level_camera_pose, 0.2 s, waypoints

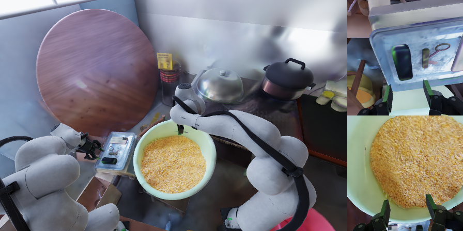R 13 757 590, -8 100 -1, 7 0 -100, 68. L -557 938 514, 39 92 0, 11 -5 99, 59. Camera 1517, -2 73 69, 100 3 0
R503689397492600499507500400068 L361734379539592500511495599059

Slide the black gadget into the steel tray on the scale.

R503689397492600499507500400067 L361729378539592500511496599059
